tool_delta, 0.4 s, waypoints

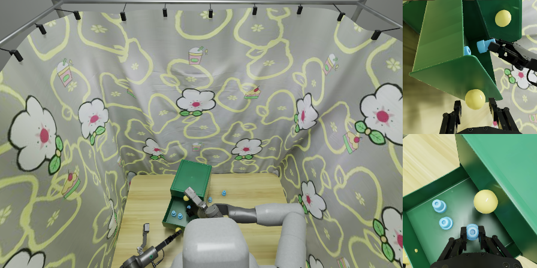R -54 1096 467, -49 74 46, 68 0 73, 18. L -110 1141 350, 74 21 64, 34 -94 -8, 45. Camera 1257, 1 73 68, 100 -1 0

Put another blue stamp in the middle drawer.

R489496520500500500482 L500500500500500500501
